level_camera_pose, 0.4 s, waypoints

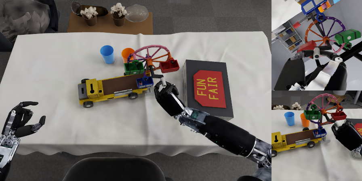R 102 613 314, -20 0 98, -85 -50 -18, 15, tips 28 23 142, 16 60 140, 2 26 75, -14 30 76, -32 34 79. L -332 601 198, 88 -14 46, -47 -40 79, 43, tips -16 16 142, -6 82 138, 6 33 70, 22 35 69, 39 39 69. Camera 772, 0 91 42, 100 0 0
R526653328480500598415450482015t500500500i500500500m500500500r500500500l500500500 L417650299588486546453460579043t500500500i500500500m500500500r500500500l500500500

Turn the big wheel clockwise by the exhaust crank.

R524655328480500598415450483000 L417650299588486546453460578050t500501500
